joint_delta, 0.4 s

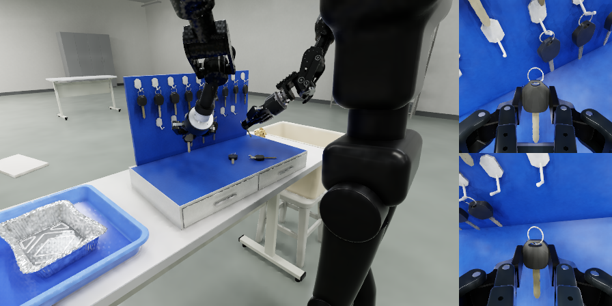R joints 74 -26 -41 92 -42 -44 -10, 429 -123 158, 74 27 -62, 5 -93 -35, 29. L joints -61 27 12 -81 -80 -4 -31, 463 139 162, 78 -31 -55, -47 -86 -19, 32. Camera -186 624 410, 64 -67 -36, -72 -69 0

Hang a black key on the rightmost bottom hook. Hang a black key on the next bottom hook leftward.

R419462587478268498391487 L579500477508543345436486
